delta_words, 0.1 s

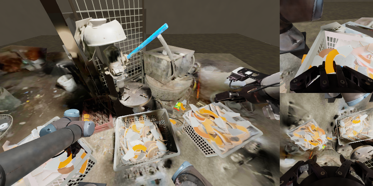R 388 329 281, 3 87 49, -100 0 7, 87. L -480 711 150, -18 83 -52, -96 -2 29, 32. Camera 1016, -2 69 72, 100 3 0

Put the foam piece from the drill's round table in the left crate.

L down 5 tipaway 0 open 21
